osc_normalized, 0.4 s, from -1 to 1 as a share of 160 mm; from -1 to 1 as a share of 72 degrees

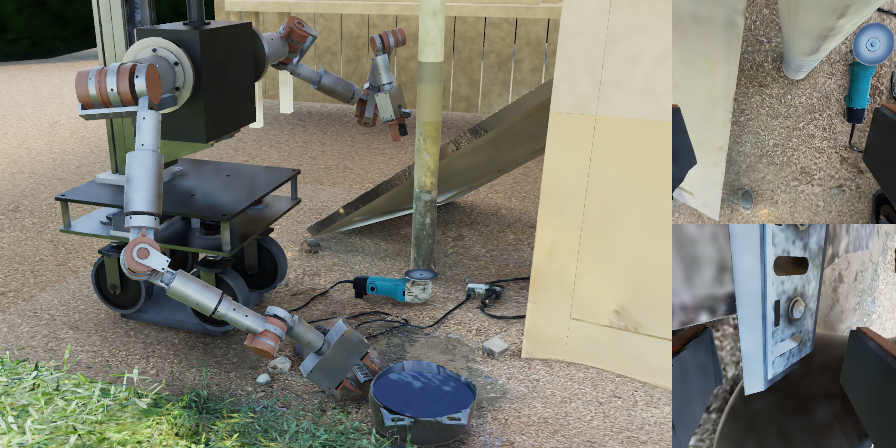R 514 -309 65, 55 46 -70, 54 44 72, 53. L 386 443 466, 29 0 -96, -1 -100 -1, 72. Camera 931 -1683 968, -31 89 -34, 94 33 0

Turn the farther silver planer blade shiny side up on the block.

[0.040, 0.043, -0.057, -0.002, 0.000, 0.005, 0.24, 0.000, 0.000, 0.000, 0.000, 0.000, 0.000, -0.99]
